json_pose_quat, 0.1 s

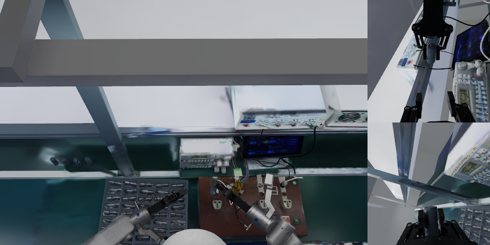R 354 -85 298, 63 78 4, 30 -20 -93, 21. L 333 32 259, 42 -83 36, 26 -27 -93, 39. Camera 47 39 1351, 46 -1 -89, 0 -100 1
{"right": {"position": [0.354, -0.085, 0.298], "rotation": [0.623, -0.686, 0.107, -0.360], "gripper": 0.021}, "left": {"position": [0.333, 0.032, 0.259], "rotation": [0.235, -0.098, 0.555, -0.792], "gripper": 0.039}}

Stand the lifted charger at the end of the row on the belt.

{"right": {"position": [0.375, -0.062, 0.302], "rotation": [0.631, -0.678, 0.103, -0.364], "gripper": 0.008}, "left": {"position": [0.336, 0.011, 0.266], "rotation": [0.238, -0.073, 0.553, -0.796], "gripper": 0.040}}
